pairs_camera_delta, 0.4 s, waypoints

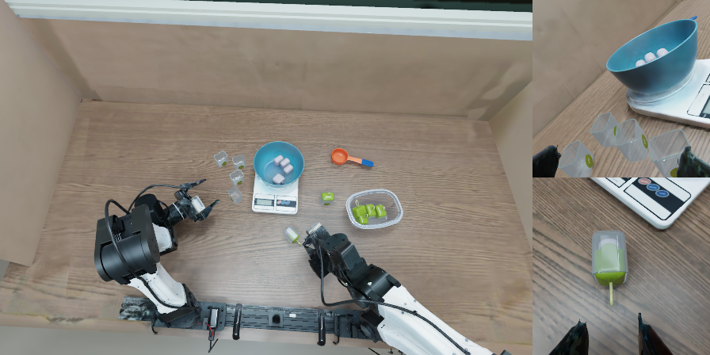R 130 198 833, -43 -14 89, 77 -57 28, 27. L -175 43 883, 77 -52 37, 53 84 9, 68. Camera 928, 0 -46 -89

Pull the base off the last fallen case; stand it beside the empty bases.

R: position x=+0 y=+0 z=+0 grip=+1 | L: position x=+6 y=-5 z=-3 rotation rx=+0.3 ry=+1.7 rz=+1.3 grip=+1
